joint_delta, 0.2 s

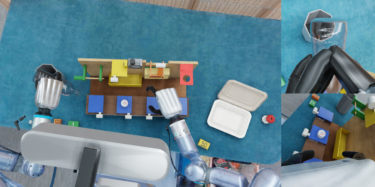R joints 32 -87 21 -113 -65 56 -34, 372 -50 191, 2 77 -64, 86 31 40, 57, tips -20 86 127, -34 129 146, -35 76 91, -47 74 74, -60 69 60. L joints -29 -76 1 -127 61 102 92, 370 325 225, 45 25 -86, 87 -33 36, 52, tips 11 89 127, 30 128 149, 31 83 91, 43 85 73, 56 79 58. Camera 228 -37 1107, 17 3 -98, 16 -99 0

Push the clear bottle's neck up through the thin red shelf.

R424557505482440478674510t500499501i500501500 L525496517473547474401490t500499501i500501500
